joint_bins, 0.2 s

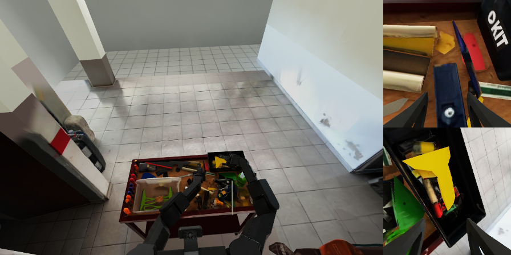R joints -60 38 44 -64 -24 48 59, 620 -320 186, 53 -1 -85, 77 -40 49, 52. L joints 48 12 -57 38 48 30 -28, 616 -97 18, 68 -21 -70, -18 -98 11, 49. Camera -45 -11 1264, 70 -3 -72, -6 -100 -2

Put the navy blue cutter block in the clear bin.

128 128 128 128 128 128 128 134 128 128 128 128 128 128 128 45
